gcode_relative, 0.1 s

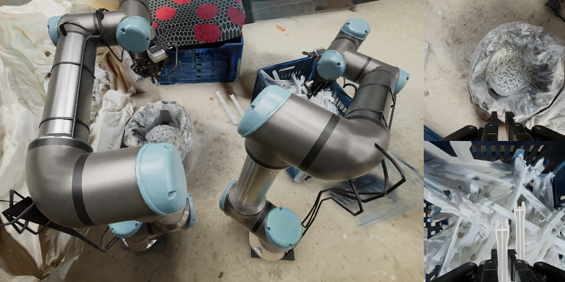R 532 -398 236, 8 4 -100, 39 -92 0, 16. L 458 216 353, 2 2 -100, -66 75 0, 14. Camera -156 -32 953, 52 3 -85, 7 -100 0

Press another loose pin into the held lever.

T1 G91 G1 X-0.1 Y0.0 Z0.7 A0.0 B0.0 C0.0 S0.3
T2 G91 G1 X0.0 Y0.0 Z0.0 A0.0 B0.0 C0.0 S14.1
